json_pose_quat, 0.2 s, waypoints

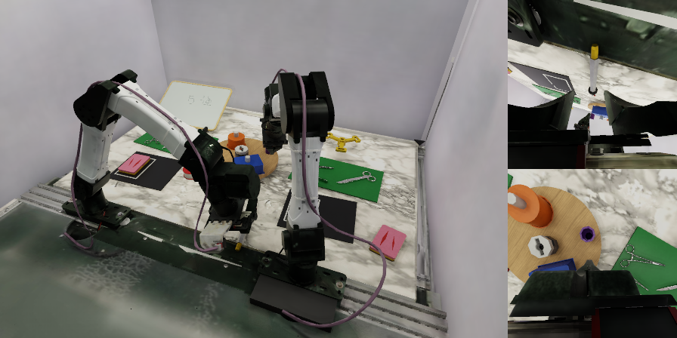R 407 -88 76, 57 28 -77, 42 -91 -2, 0. L 85 -119 62, 21 -23 -95, -11 96 -26, 65. Camera -473 -370 673, 75 29 -59, 37 -93 0
{"right": {"position": [0.407, -0.088, 0.076], "rotation": [0.083, -0.919, -0.200, -0.330], "gripper": 0.000}, "left": {"position": [0.085, -0.119, 0.062], "rotation": [0.099, -0.069, 0.985, -0.126], "gripper": 0.065}}

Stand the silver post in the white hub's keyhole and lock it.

{"right": {"position": [0.422, -0.090, 0.084], "rotation": [0.090, -0.898, -0.214, -0.374]}, "left": {"position": [0.084, -0.113, 0.050], "rotation": [0.094, -0.064, 0.987, -0.116], "gripper": 0.066}}
